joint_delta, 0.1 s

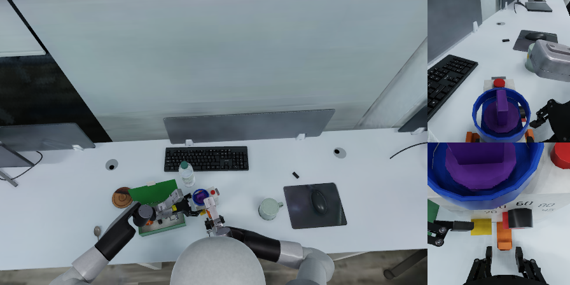R joints 31 25 -70 -115 92 33 -79, 349 16 26, 54 20 -82, 33 -94 -1, 35. L joints -35 59 60 -104 -45 16 -30, 405 86 89, 31 -79 -52, -93 -37 1, 68. Camera 55 -5 1252, 50 0 -87, -4 -100 -2

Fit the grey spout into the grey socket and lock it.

R513565496414519464522501 L491574477454475528472501
